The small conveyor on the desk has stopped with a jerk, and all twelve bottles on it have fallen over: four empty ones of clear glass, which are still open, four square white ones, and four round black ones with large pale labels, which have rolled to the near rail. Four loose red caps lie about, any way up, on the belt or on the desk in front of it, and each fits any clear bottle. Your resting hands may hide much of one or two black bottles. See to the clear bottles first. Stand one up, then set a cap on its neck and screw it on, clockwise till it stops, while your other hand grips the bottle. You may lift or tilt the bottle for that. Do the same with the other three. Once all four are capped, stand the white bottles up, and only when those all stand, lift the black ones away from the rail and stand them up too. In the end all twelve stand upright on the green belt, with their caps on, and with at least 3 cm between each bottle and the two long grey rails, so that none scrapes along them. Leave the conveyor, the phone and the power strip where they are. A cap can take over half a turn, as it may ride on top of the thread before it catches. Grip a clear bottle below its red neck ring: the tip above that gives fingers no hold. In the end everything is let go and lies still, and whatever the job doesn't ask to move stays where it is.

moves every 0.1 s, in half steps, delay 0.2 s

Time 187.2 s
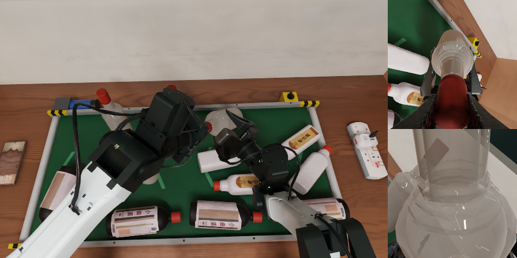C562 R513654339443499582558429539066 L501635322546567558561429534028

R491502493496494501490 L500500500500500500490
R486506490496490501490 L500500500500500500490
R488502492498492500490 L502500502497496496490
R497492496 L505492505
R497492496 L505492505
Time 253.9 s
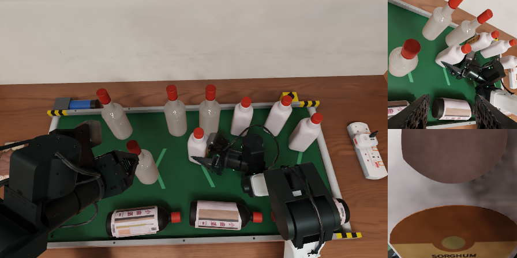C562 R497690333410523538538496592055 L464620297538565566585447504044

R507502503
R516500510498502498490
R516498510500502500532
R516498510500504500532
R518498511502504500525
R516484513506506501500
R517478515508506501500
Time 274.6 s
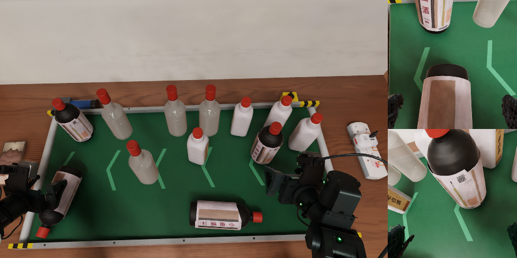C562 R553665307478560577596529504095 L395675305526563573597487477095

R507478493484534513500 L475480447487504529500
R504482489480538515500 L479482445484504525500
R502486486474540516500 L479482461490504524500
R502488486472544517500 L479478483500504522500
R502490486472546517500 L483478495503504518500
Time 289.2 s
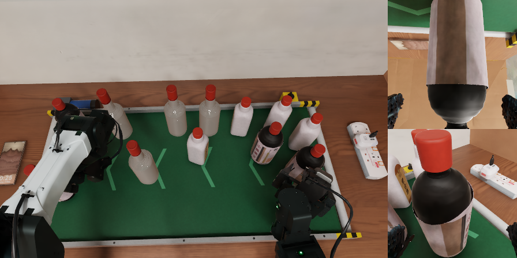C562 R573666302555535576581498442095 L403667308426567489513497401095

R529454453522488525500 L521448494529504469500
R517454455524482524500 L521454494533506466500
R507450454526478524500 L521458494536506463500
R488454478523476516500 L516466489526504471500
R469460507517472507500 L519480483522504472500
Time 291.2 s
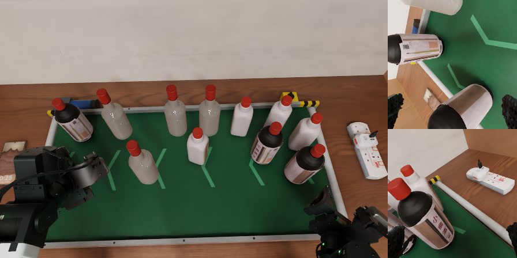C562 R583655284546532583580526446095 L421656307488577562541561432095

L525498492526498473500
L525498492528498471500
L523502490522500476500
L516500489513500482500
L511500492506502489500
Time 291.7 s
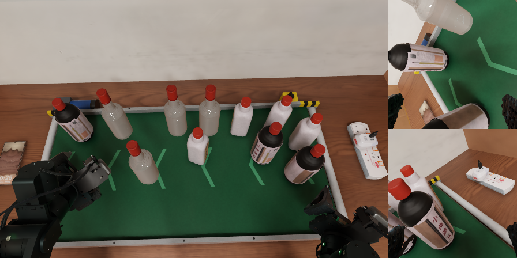C562 R583655284546532583580526446095 L425656308496566575551566445095

L507498493505502493500
L505496493505502495500
L503496493503502495500
L503494495
L503496495
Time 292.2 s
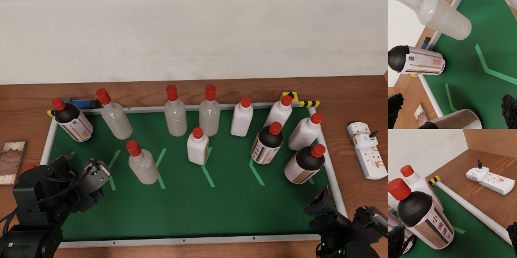C562 R583655284546532583580526446095 L426656307499564577555565447095

L504498497
hold
hold
hold
hold
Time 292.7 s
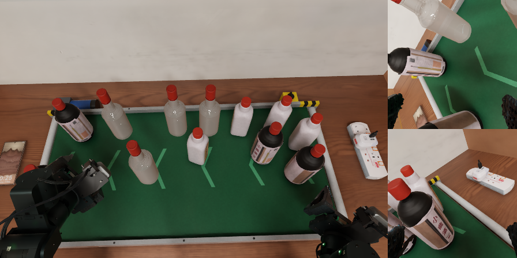C562 R583655284546532583580526446095 L427656306501563578555564447095

hold
hold
hold
hold
hold
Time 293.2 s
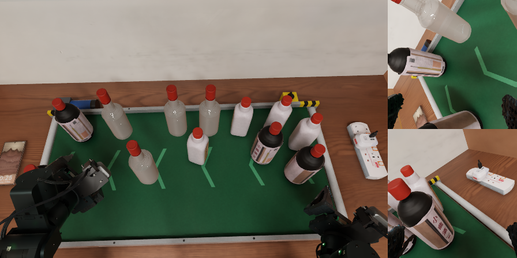C562 R583655284546532583580526446095 L427656306501563578555564447095

hold
hold
hold
hold
hold
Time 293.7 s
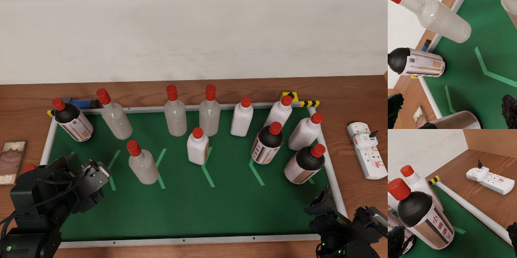C562 R583655284546531583580526446095 L427656306501563578555564447095

done
